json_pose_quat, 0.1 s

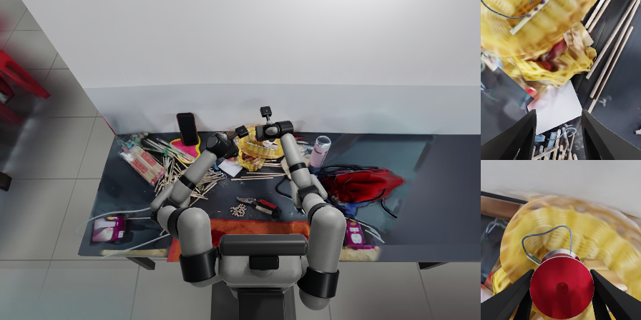R 623 -50 126, 51 26 -82, 25 -96 -15, 48. L 514 78 147, 19 -37 -91, -88 -47 1, 39. Camera -145 35 1221, 50 1 -87, -1 -100 -2
{"right": {"position": [0.623, -0.050, 0.126], "rotation": [0.107, -0.949, -0.100, -0.281], "gripper": 0.048}, "left": {"position": [0.514, 0.078, 0.147], "rotation": [0.113, 0.837, -0.504, 0.182], "gripper": 0.039}}

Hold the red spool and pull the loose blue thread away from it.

{"right": {"position": [0.632, -0.037, 0.113], "rotation": [0.082, -0.953, -0.100, -0.273], "gripper": 0.037}, "left": {"position": [0.488, 0.078, 0.143], "rotation": [0.068, 0.804, -0.568, 0.159], "gripper": 0.046}}
